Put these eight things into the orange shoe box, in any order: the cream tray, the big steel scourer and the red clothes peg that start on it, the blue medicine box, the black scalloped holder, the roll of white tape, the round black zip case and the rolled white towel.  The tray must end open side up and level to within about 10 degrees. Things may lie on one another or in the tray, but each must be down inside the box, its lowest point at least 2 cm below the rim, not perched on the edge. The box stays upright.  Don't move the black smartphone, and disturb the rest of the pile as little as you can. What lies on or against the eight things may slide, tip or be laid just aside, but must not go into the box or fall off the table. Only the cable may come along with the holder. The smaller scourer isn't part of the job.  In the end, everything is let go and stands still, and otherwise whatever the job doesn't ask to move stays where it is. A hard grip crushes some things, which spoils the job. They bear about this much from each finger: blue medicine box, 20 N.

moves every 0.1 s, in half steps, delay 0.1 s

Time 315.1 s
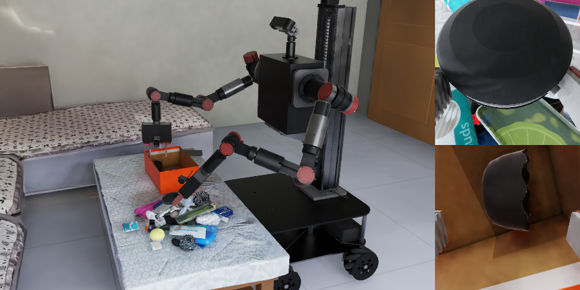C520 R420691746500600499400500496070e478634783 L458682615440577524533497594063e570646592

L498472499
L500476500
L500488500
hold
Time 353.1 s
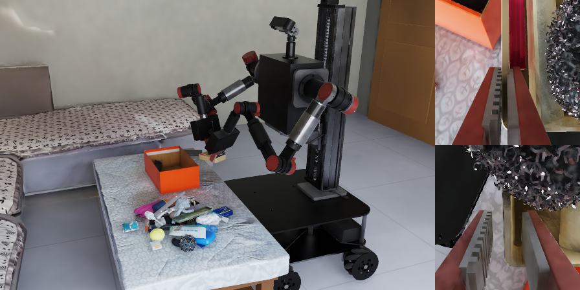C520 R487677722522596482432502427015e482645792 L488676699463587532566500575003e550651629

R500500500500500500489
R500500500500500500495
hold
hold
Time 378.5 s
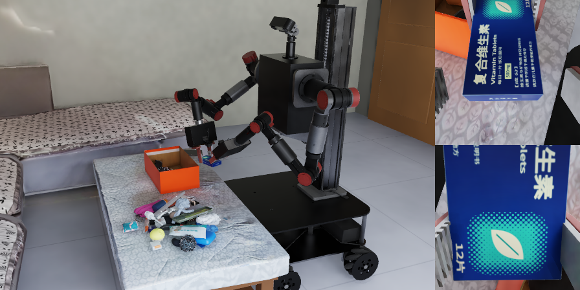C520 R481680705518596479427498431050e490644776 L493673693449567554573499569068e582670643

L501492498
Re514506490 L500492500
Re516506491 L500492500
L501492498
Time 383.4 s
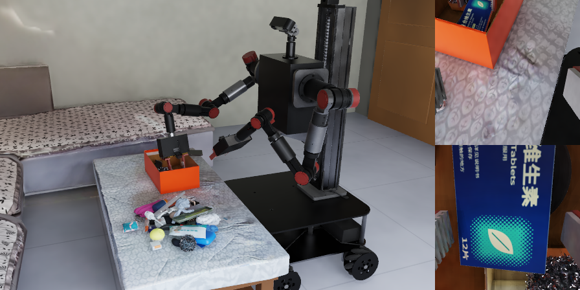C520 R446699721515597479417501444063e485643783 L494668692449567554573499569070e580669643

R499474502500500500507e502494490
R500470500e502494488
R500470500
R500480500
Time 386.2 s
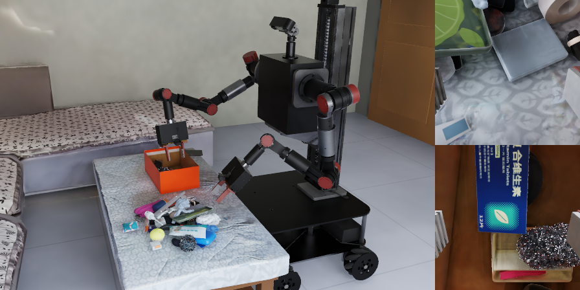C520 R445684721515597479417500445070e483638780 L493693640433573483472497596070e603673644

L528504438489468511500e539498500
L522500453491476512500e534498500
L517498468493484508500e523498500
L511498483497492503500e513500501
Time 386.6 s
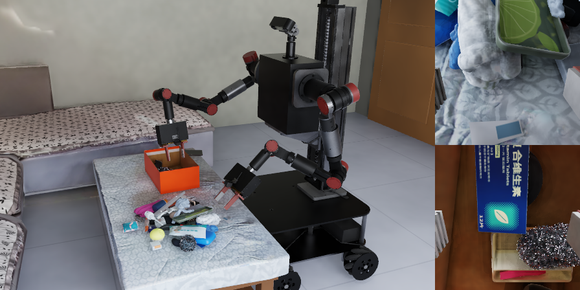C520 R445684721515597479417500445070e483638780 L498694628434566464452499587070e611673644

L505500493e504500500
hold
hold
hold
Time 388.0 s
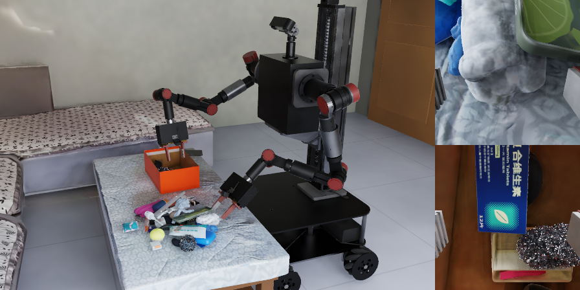C520 R445684721515597479417500445070e483638780 L494702623434565462449499586070e611673640

L485516490
L485516490
L483516489
L489508494500500500493
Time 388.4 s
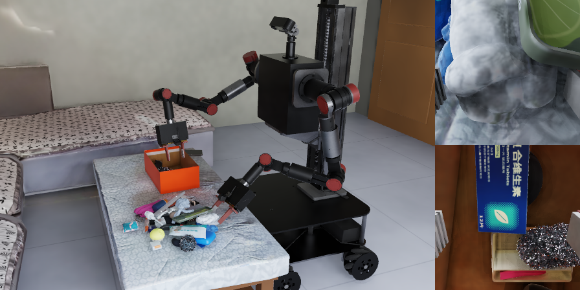C520 R445684721515597479417500445070e483638780 L491705621434565462449500586070e609673639

L496502499500500500493
L500500500500500500486
L500500500500500500486
L500500500500500500486
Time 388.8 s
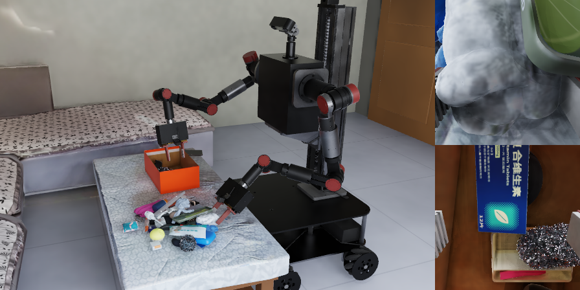C520 R445684721515597479417500445070e483638780 L490706620434565462449500586058e608673638

L500500500500500500486
L500500500500500500493
L500500500500500500493
L511498506500500500493
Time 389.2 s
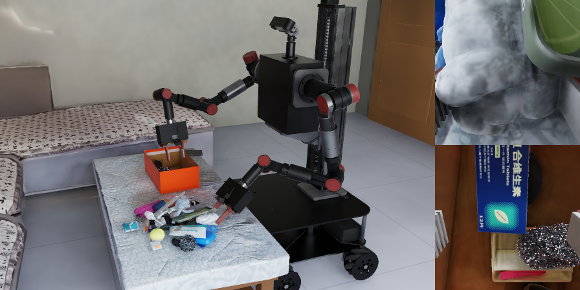C520 R445684721515597479417500445070e483639780 L490706620434565462449500586057e608673639

L521498512
L525498514
L523498513
L523498513
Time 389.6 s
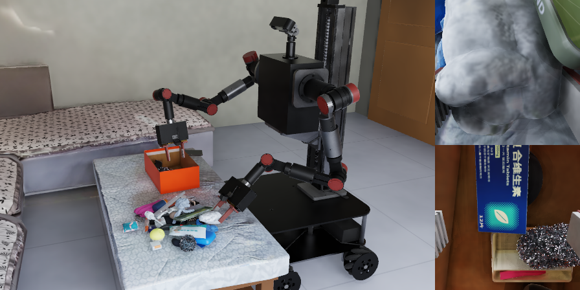C520 R445684721515597479417500445070e483639780 L494705622434564462450499586057e611673640

L525498514
L524498516
L522498515
L525498514
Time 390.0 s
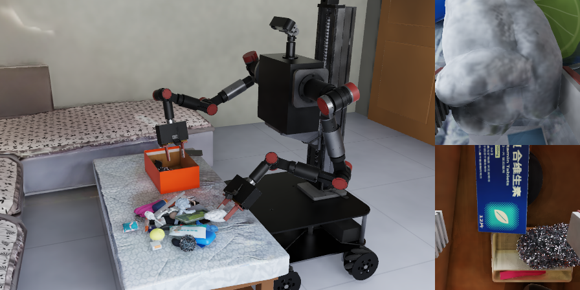C520 R445684721515597479417500445070e483639780 L499705625434564462450499586057e616672642

L525498514
L525500514
L523498513
L521490512
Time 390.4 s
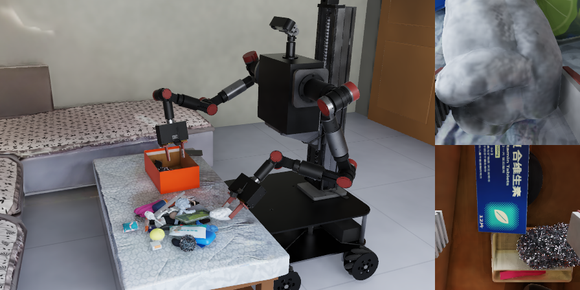C520 R445684721515597479417500445070e483639780 L503704628434564462450499586057e621672644

L519484512
L517480511
L516480508
L509478505
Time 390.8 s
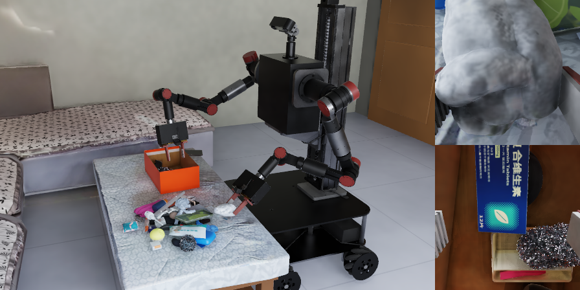C520 R445684721515597479417500445070e483639780 L507701630434564462450499586057e623671645

L504474501
L500472500
L500472500
L500472500
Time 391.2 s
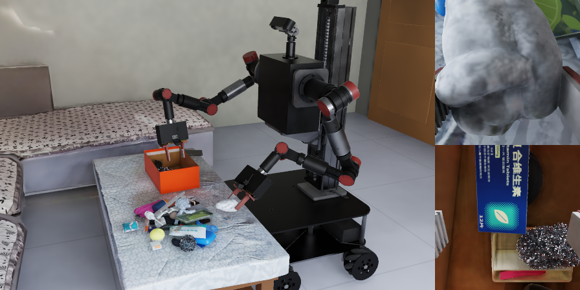C520 R445684721515597479417500445070e483639780 L509696631434565462450500586057e623671647

L500478500
L500478500
L498474499
L498472499
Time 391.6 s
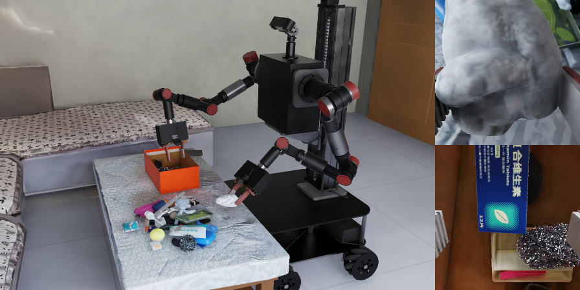C520 R445684721515597479417500445070e483639780 L509691631434565462450500586057e621671649

L500470500e486500525
L500470500e487498529
L500480500
L499492502
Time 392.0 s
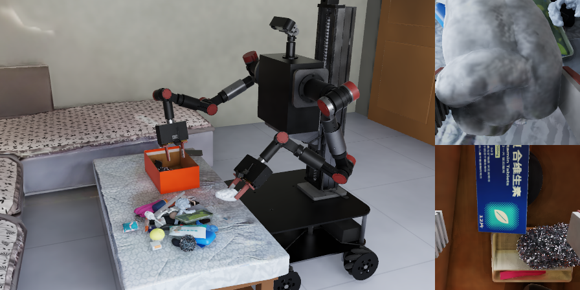C520 R445684721515597479417500445070e483639780 L508685631434565462450500586057e619671652

hold
hold
hold
L496500505500502500490e496500500
L484504524501510498490e487502499
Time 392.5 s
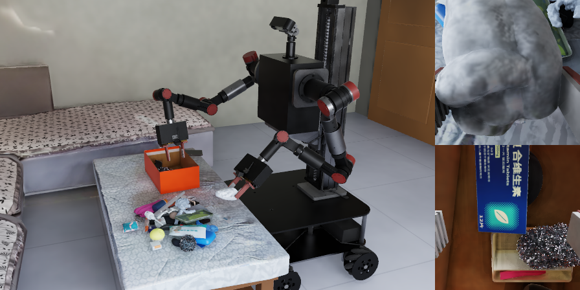C520 R445684721515597479417500445070e483639780 L508684631434565462450499586057e618671653

L471508549504522495490e477504498
L458508572505534493490e465504495
L450504592507542494490e458506493
L447500610506550496490e450504490
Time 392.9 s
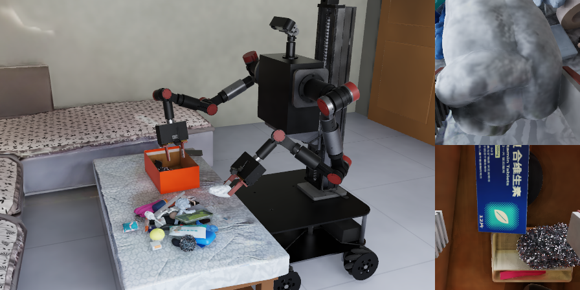C520 R445684721515597479417500445070e483639780 L502686643431568477467499594057e612672652

L449494624505556498490e447504488
L456486633504560500490e442502489
L465480637502562501490e442498491
L477474634500562504490e442496491
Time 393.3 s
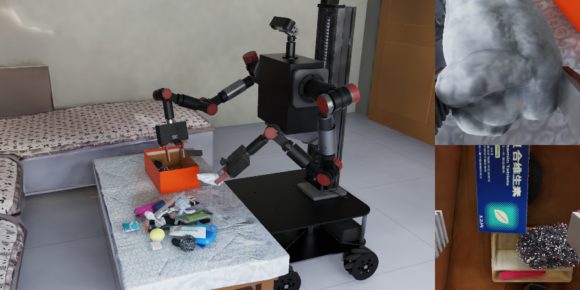C520 R445684721515597479417500445070e483639780 L492684669429570509509496599057e602673650

L488468628502560507490e445496488
L497468614502556507490e449494489
L505470600500550506490e453492493
L510474581500540506490e462492494
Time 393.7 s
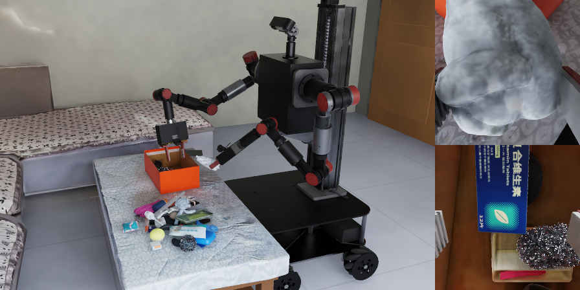C520 R445684721515597479417500445070e483639780 L490678695437567539551497586057e591672648

L510478557500530506490e474494495
L507488533500518504490e484496496
L501494513e494498498
hold
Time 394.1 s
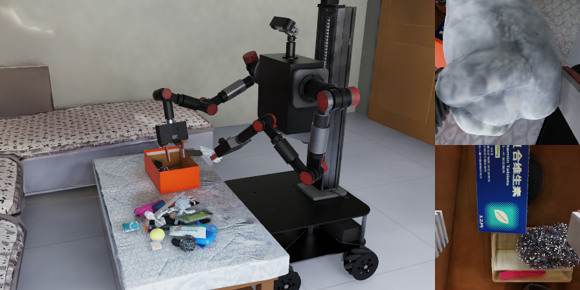C520 R445684721515597479417500445070e483639780 L492675706443565551566499575057e586671647

hold
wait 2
R516484491498496499500e502500494
R559442475496486499500e506496483
R605404467496476499500e513492471
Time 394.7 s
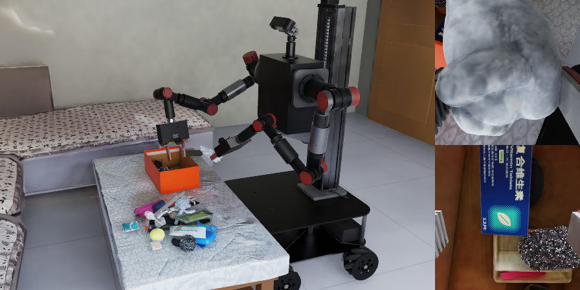C520 R449681720516596478418500442070e484638779 L492675706443564551566499575057e585671647

R631392475500468500500e516490463
R625408492501468503500e515488465
R585442502501476503500e512494479
R533478504501490503500e505496491
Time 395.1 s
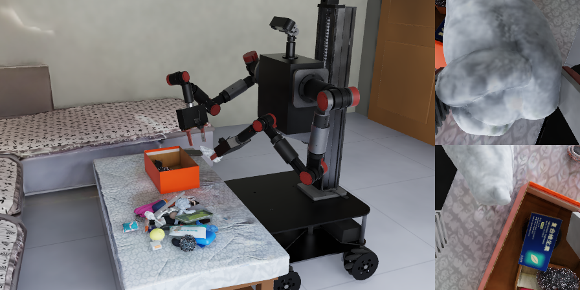C520 R473662716520596481432500427070e487637773 L492675706443564551566499575057e585671647

R504496501
hold
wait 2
R515528489499502497500e517518500
R543578471498508493500e546550503
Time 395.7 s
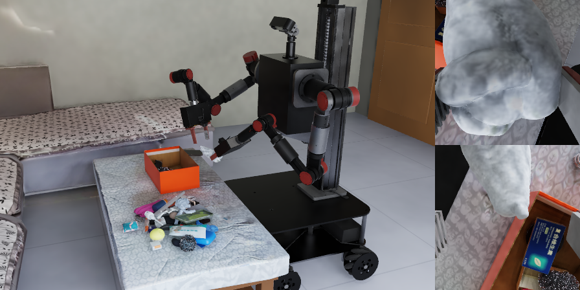C520 R476661716520596482434499425070e488638772 L492675706443564551566499575057e585671647

R552588470499510491500e554556504
R529546485e529528502
R506510496
hold
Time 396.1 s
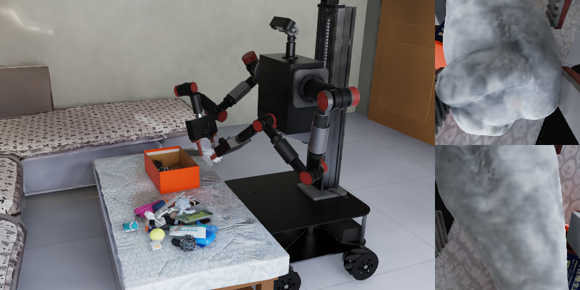C520 R483673712523595481430502428070e495645773 L492675706443564551566499575057e585671647

hold
hold
R500500500500500500493
R500500500500500500493
R500500500500500500486
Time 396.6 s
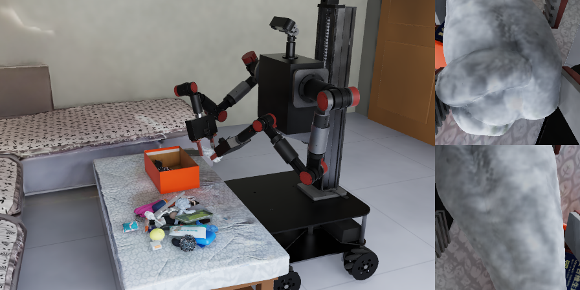C520 R483673712523595481430502428066e495645773 L492675706443564551566499575057e585671647

R500500500500500500486
R500500500500500500486
R500500500500500500486
R500500500500500500486
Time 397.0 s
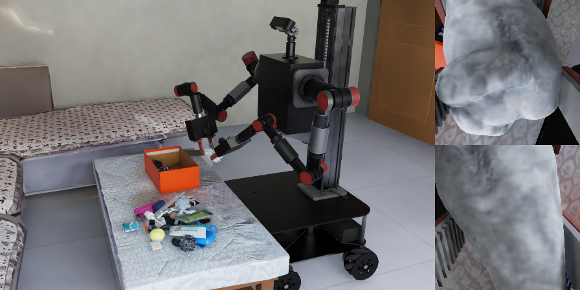C520 R483673712523595481430502428047e495645773 L492675706443564551566499575057e585671647

R500500500500500500486
R500500500500500500486
R500500500500500500486
R500500500500500500486
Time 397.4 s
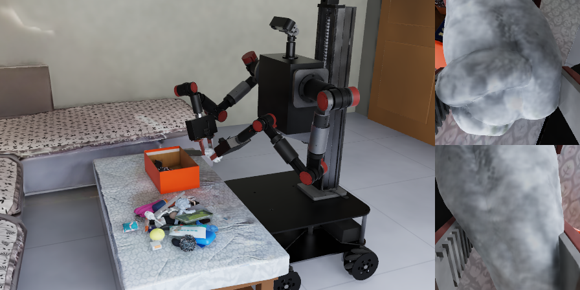C520 R483673712523596481431502428038e495645773 L492675706443565551566500575057e585671647

R500500500500500500493
R500500500500502500493
R500500500500502500493
hold
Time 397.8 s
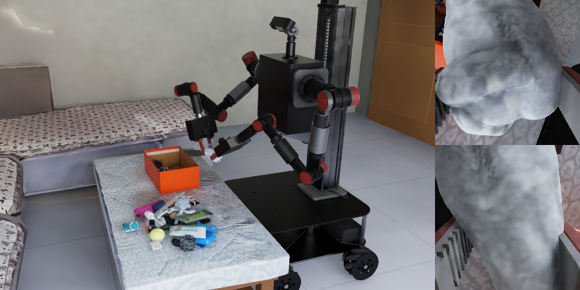C520 R483673712523596481431502427038e495645773 L492675706443565551567500575057e585671647

hold
hold
L500502500500498500514
L500502500500498500514
L500500500500502500508
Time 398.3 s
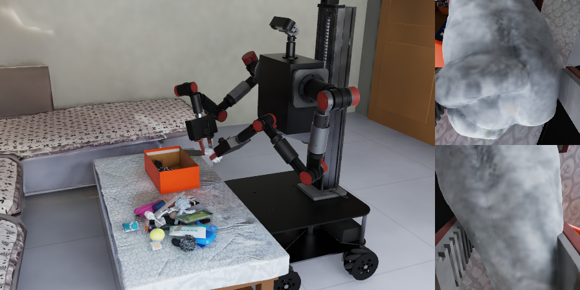C520 R483673712523596481429503429037e495645773 L492674706442564550566500575066e585671647

hold
hold
hold
L507492492
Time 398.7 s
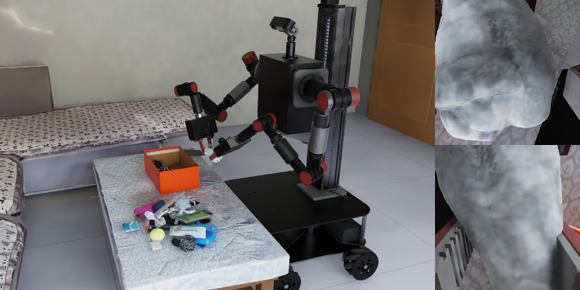C520 R483673712523596481430502429036e495645773 L492674706443564551566499575070e586671647

L514484486
L516482487e511500521
L511490493e512500530
L511490493
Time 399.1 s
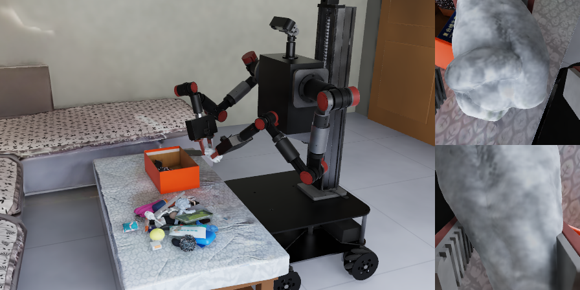C520 R483673712523596481430502428036e495645773 L494672704443564551567500575070e586671648

L514484486
L516482485
L510490491e507498526
L506486496500500500495e502496535
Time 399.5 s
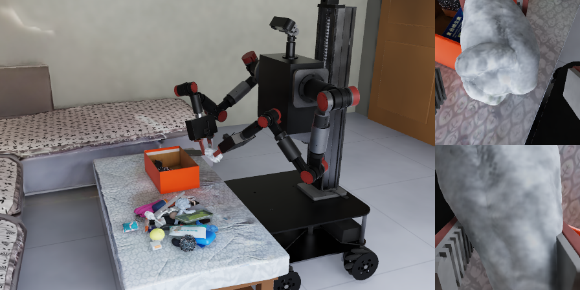C520 R483673712523596481430502428036e495645773 L497668702443564551567500575070e587671650

L505476498501498498495
L504472495
L504470495
L503478497e494492528
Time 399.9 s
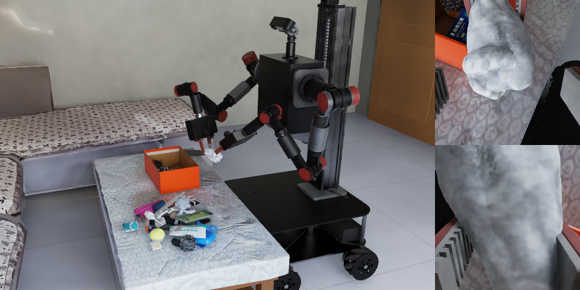C520 R483673712523596481430502428036e495645773 L498664701443565551566499575066e586670655

L503490499e502496524
hold
hold
hold
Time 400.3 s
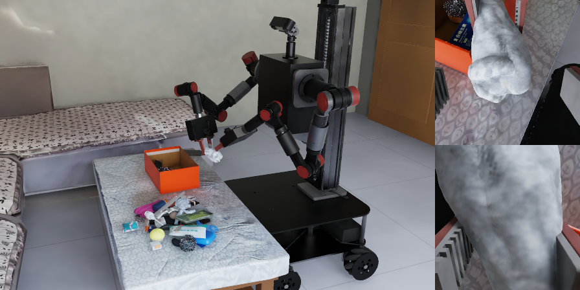C520 R483673712523596481430502428036e495645773 L498661701443564551566499575066e584669658

hold
R485502507501500503490e495496502
R441504531505500508490e481492512
R388502564511504517490e461484524
R352498596514506520490e447478538
R341490619516506521490e442474544
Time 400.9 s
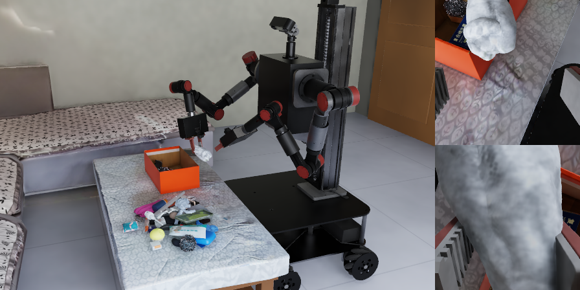C520 R466674721514598485430499429036e490643776 L498661701443564551566499575066e584669658

R348482630519506518490e444470545
R370478628518506513490e449470543
R404476607514504509490e462476537
R444484569509502505490e478486524
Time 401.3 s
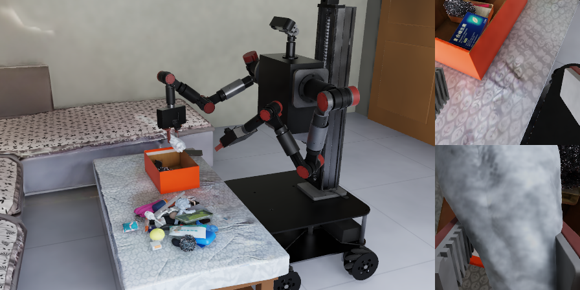C520 R437670747502600497428500430036e479637785 L498661701443564551566499575066e584669658

R479494526e492496510
R498498506
hold
hold
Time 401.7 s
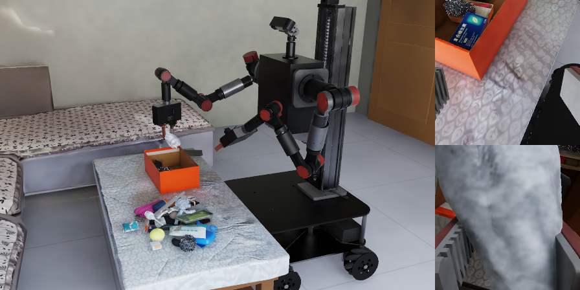C520 R433669753501600500428500431036e477636787 L498661701443564551566499575066e584669658

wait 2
R496528499e505514508
R495592496e519540524
R501638498e531560537
R508618501e528550532
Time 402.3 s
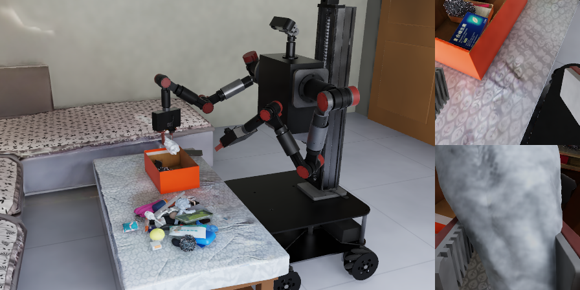C520 R432681752500600500428499431036e479639790 L498661701443564551566499575066e584669658

R506554500e513522516
R500512500
hold
hold
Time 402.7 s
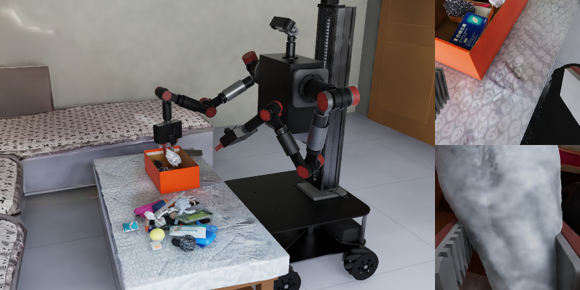C520 R433692752501600500428501431036e482645793 L498661701443564551566499575066e584669658

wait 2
R502510501
R503524503498502499490
R503526503
R503516503
